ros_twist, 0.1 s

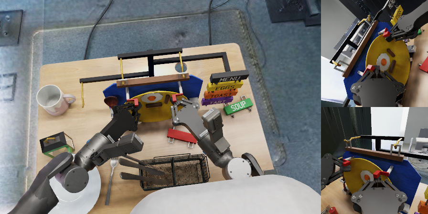R 383 -32 210, 87 50 0, 50 -87 0, 0. L 380 68 208, 70 -69 -18, -59 -41 -70, 0. Camera 96 43 912, 36 -5 -93, -13 -99 0

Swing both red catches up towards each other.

right_twist: {linear: {x: -0.002, y: 0.014, z: 0.065}, angular: {x: 0.00, y: 0.00, z: 0.00}}
right_gripper: {position: 0.000}
left_twist: {linear: {x: 0.006, y: -0.012, z: 0.065}, angular: {x: 0.00, y: 0.00, z: 0.00}}
left_gripper: {position: 0.000}
